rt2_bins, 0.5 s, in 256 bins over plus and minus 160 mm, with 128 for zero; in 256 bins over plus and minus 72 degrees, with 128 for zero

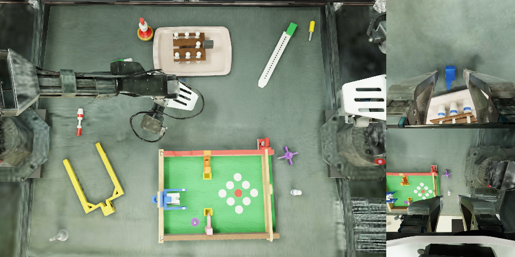R 0 -297 337, -1 1 -100, 1 -100 -1, 23. L 146 32 16, 23 -11 -97, 41 91 0, 37. Camera -116 -4 858, 18 -2 -98, 0 -100 2

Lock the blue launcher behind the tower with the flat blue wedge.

0 128 128 128 128 128 128 144 129 128 124 128 128 128 71
